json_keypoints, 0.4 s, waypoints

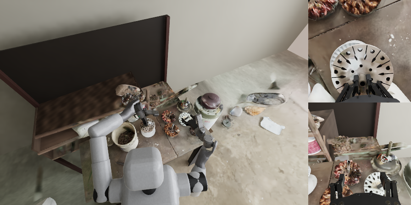R 471 -321 261, 93 28 -25, 29 -96 1, 72. L 499 6 171, -1 -23 -97, -100 -3 1, 16. Camera -96 -37 1216, 62 -3 -79, -8 -100 -3
{"right": {"points": [360.3, -355.5, 291.3, 457.7, -277.2, 260.9, 485.0, -365.5, 261.5]}, "left": {"points": [499.3, 33.8, 287.7, 480.6, 5.4, 171.2, 516.6, 6.5, 170.7]}}

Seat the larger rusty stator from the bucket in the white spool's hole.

{"left": {"points": [513.6, 33.7, 286.3, 503.5, 5.9, 169.6, 523.4, 6.5, 169.4]}}
